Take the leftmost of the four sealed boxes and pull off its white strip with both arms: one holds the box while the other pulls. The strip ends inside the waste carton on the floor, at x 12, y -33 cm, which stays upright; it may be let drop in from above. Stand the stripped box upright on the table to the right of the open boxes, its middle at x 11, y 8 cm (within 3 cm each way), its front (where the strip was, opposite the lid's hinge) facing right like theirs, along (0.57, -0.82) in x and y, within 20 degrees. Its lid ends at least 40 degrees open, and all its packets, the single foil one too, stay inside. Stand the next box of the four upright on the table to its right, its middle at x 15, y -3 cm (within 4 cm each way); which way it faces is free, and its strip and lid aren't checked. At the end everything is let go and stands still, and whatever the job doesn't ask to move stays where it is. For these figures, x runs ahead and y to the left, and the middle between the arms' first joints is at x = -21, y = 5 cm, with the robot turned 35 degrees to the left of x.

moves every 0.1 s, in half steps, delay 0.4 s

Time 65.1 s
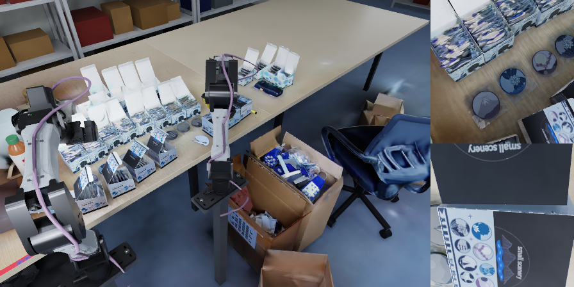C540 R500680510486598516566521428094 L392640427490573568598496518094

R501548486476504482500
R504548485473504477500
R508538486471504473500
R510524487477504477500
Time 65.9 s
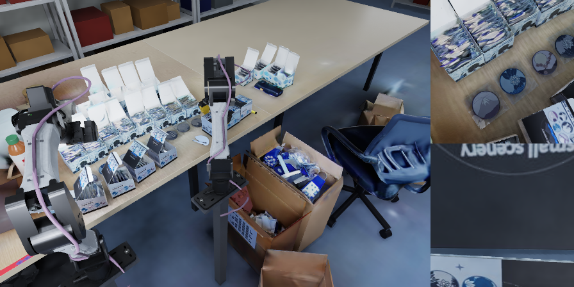C540 R497690512495600503569505428094 L392640427490573568598496518094

R504510485492504494500
R504510485492504494500
R505510486492504494500
R505510486492502494500
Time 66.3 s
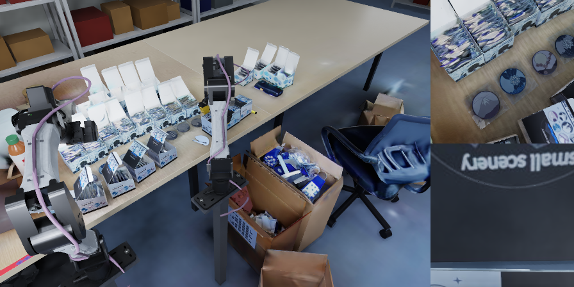C540 R497690512497600502569504428094 L392640427490573568598496518094

R504510485492502494500
R505510486492502494500
R505510486492502494500
R505510486492502494500
R504510485492502494495
R505510486492502494495
R503510487492502494494
R503510487492502494494
R501510488494502495494
R501510488492502497494
R500510490492502497495
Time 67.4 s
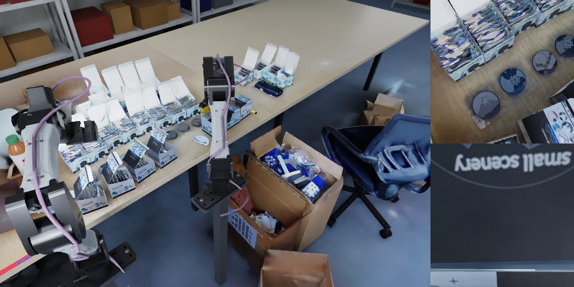C540 R498690512498600502569503427088 L392640427490573568598496518094

R500510490492502497495
R493498482492502497507
R485486476492502497500
R464478458492502497500
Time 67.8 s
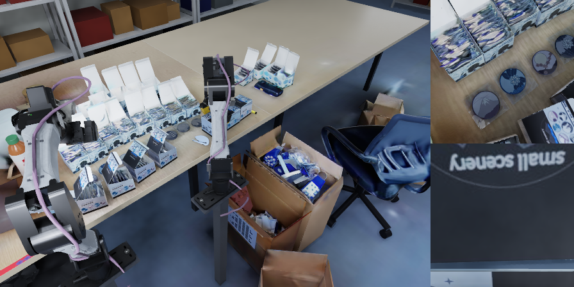C540 R498690512498600501569502427085 L392640427490573568598496518094

R449470441495502496500
R429468415497500498500
R422472395497500498500
R422484385495500496500
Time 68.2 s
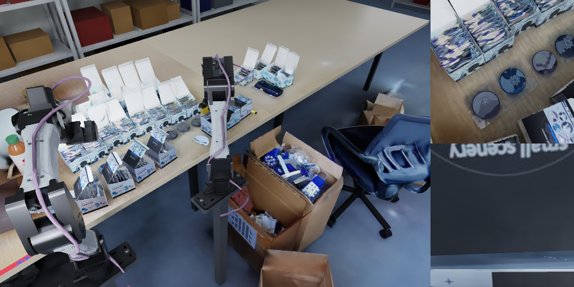C540 R496690510499600500569501427085 L392640427490573568598496518094

R423494386495502496500
R438502403495506496500
R452506418495508496500
R469512441498510496500
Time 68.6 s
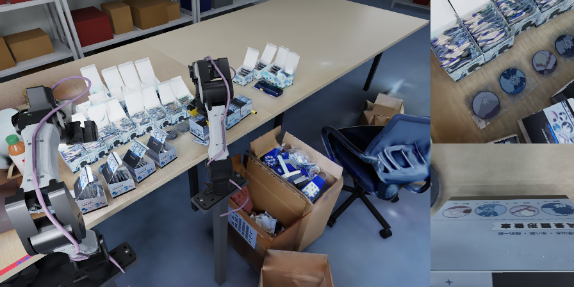C540 R482685498498600501573502432085 L392640427490573568598496518094

R479518451498510496500
R487522465500510497500
R494522475500508497500
R498522483501508498500
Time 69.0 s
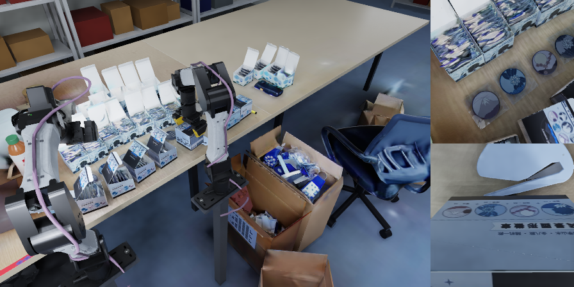C540 R471685485499600499575500434085 L392640427490573568598496518094

R500520487501506498500
R503516490
R504510491
R504508491
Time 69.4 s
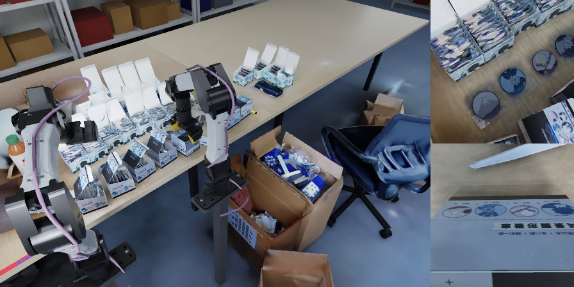C540 R468689481499600498573499432085 L392640427490573568598496518094

R506508489
R507508488
R507508488
R507506488
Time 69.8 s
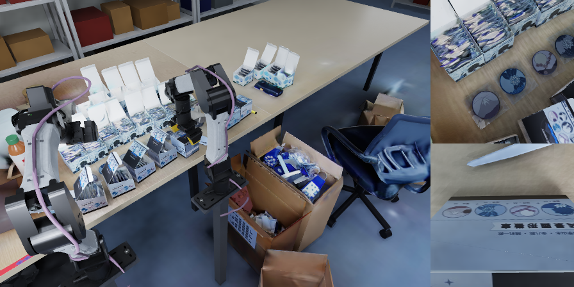C540 R468690481499600498572499431085 L392640427490573568598496518094

R508506486
R508506486
R508506486
R508506486
R508506486
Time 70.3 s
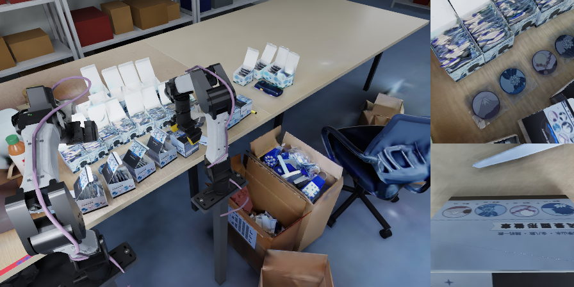C540 R468690482499600499572501431085 L392640427490573568598496518094

R510506487
R508506489
R508506489496498495500
R507506490496498495500
R508506489496498495500
R508506489495498496500
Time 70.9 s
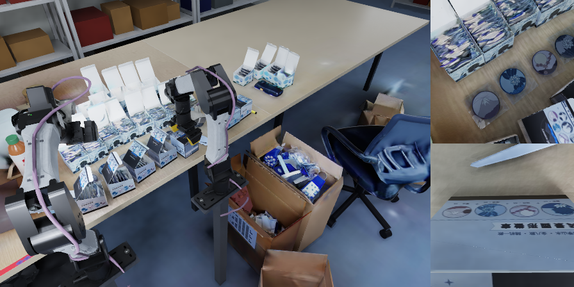C540 R468690481498600500572502430085 L392640427490573568598496518094

R507506490495498496500
R507504490495498496500
R507506490495498496500
R507506490495498496514
R507506490495498496510
R507504490495498496506
R504502495
R502500497
R502500497
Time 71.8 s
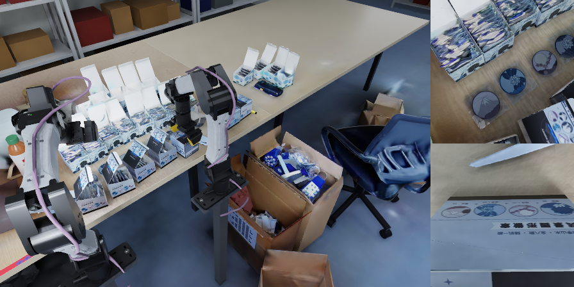C540 R468690481499600500572501430094 L392640427490573568598496518094

R502490497
R504478498
R504466498
R502454501
R501446506
R502442507
R510434513
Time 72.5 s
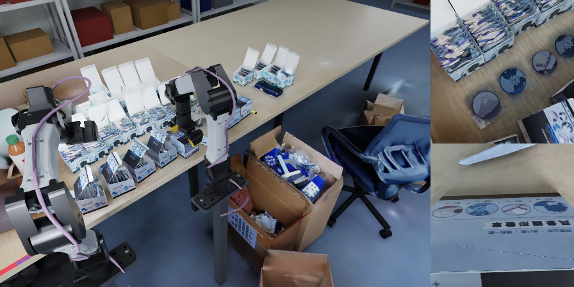C540 R469690480500600498572498430094 L392640427490573568598496518094

R518424519
R530406530
R542394534
R534422521
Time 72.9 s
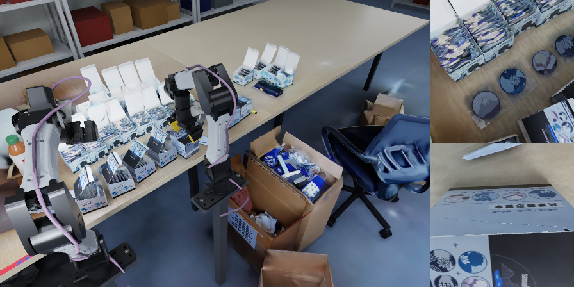C540 R468683480500600498572498430094 L392640427490573568598496518094

R522458504497496498500
R513490493494494495500
R508494496495496496500
R505494504
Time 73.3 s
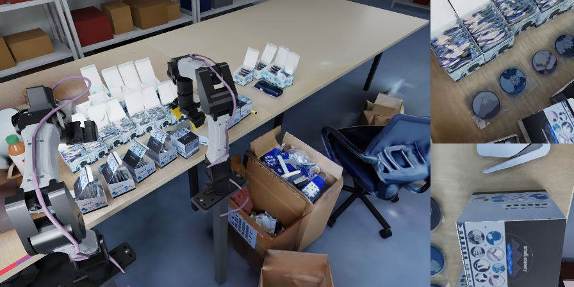C540 R472668486498600501570502429094 L392640427490573568598496518094

R504494508
R502494511
R502494511
R502494511
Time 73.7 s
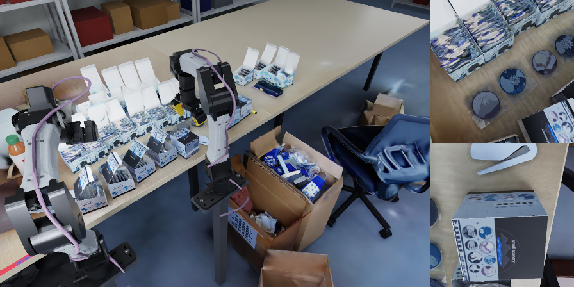C540 R474668484500600498571498430094 L392640427490573568598496518094

R500494513
R500494513
R500494513
R500494513
R500494513
R502494511
R501498508
R502500504
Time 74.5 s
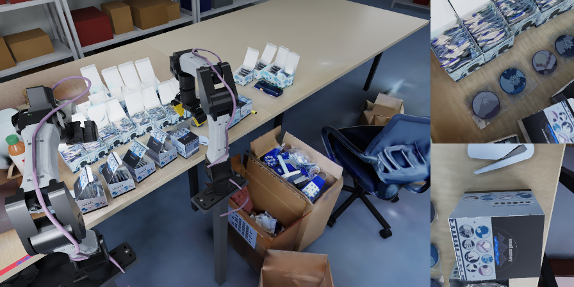C540 R474667484500600497572498430094 L392640427490573568598496518094

R503500502
hold
hold
R503500502
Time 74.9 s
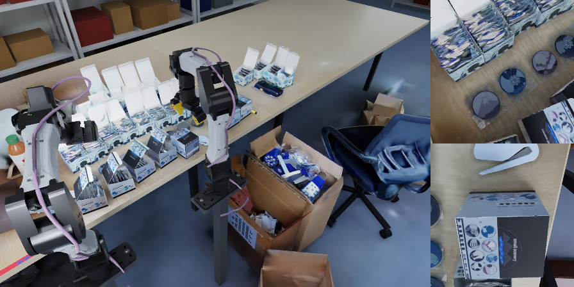C540 R473667485500600498573499431094 L392640427490573568598496518094

R503500502
hold
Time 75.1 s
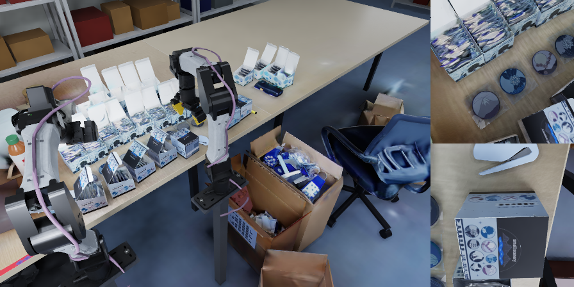C540 R473667485500600498573499431094 L392640427490573568598496518094

done
